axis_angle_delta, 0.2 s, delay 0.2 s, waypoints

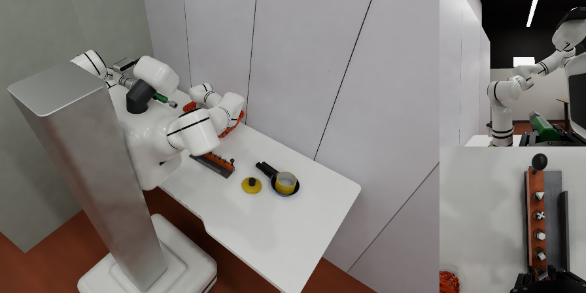R 300 12 46, -1 -1 -100, -100 -3 1, 27. L 218 195 325, 0 -99 11, -100 0 -1, 28. Camera -392 -618 1027, 55 43 -72, 62 -79 0

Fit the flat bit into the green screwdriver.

right position: 0.0 0.0 0.0; rotation: 0.94 -0.31 -0.13 0.1; gripper: 0.0
left position: 0.0 0.0 0.0; rotation: -0.16 0.91 0.37 0.5; gripper: 0.1
